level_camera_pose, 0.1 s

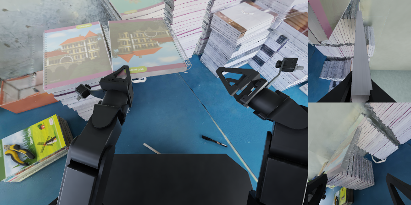R 200 297 250, -56 16 81, 61 74 28, 99. L -81 301 275, 14 4 99, 3 -100 4, 18. Base. Camera 784, 0 87 49, 100 0 0
R550574313444516581561574528099 L480575319514504599503400504018 B500500500

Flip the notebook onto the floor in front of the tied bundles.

L482577320516505599503400504000
